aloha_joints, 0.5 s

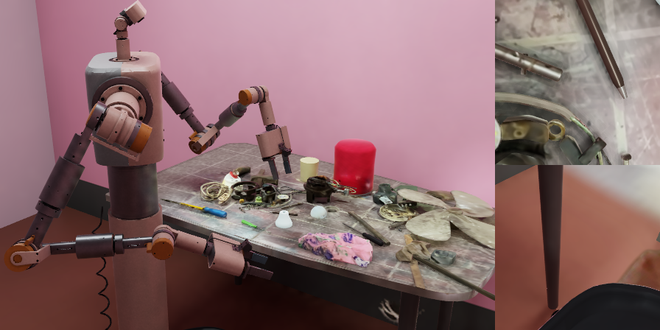R joints 60 -74 -79 -120 19 24 -2, 365 -426 71, 92 -3 -39, -2 -100 3, 78. L joints -126 -99 137 -98 -22 108 -12, 512 84 144, 21 -24 -95, -72 -70 1, 69. Camera 128 -1767 863, 13 93 -34, 99 -14 0
[-2.201, -1.720, 2.392, -1.707, -0.380, 1.888, -0.214, 0.89, 1.044, -1.297, -1.376, -2.091, 0.329, 0.424, -0.028, 1.00]

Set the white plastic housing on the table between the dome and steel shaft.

[-2.290, -1.783, 2.525, -1.513, -0.436, 1.723, -0.251, 0.87, 1.044, -1.297, -1.376, -2.091, 0.329, 0.424, -0.028, 1.00]
